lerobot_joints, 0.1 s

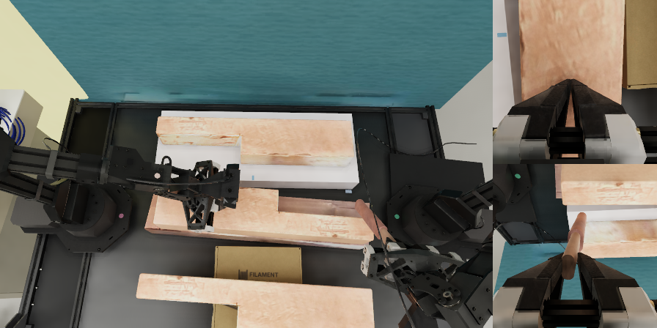R joints 48 -11 7 -23 116 -49, -99 -242 286, 52 -3 -85, 6 100 1, 11. L joints 0 -12 36 -2 38 4, 0 89 160, -3 -47 -88, -100 4 1, 0. Camera -182 29 915, 35 1 -94, 2 -100 0
{"right_j1.pos": 48.2, "right_j2.pos": -11.0, "right_j3.pos": 7.4, "right_j4.pos": -23.1, "right_j5.pos": 116.2, "right_j6.pos": -49.0, "right_grip.pos": 19, "left_j1.pos": 0.1, "left_j2.pos": -12.5, "left_j3.pos": 36.0, "left_j4.pos": -1.5, "left_j5.pos": 37.9, "left_j6.pos": 4.1, "left_grip.pos": 0}

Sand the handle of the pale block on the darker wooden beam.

{"right_j1.pos": 50.8, "right_j2.pos": -12.3, "right_j3.pos": 10.8, "right_j4.pos": -22.0, "right_j5.pos": 115.4, "right_j6.pos": -46.1, "right_grip.pos": 0, "left_j1.pos": 0.2, "left_j2.pos": -11.5, "left_j3.pos": 36.9, "left_j4.pos": -1.7, "left_j5.pos": 37.4, "left_j6.pos": 4.4, "left_grip.pos": 0}
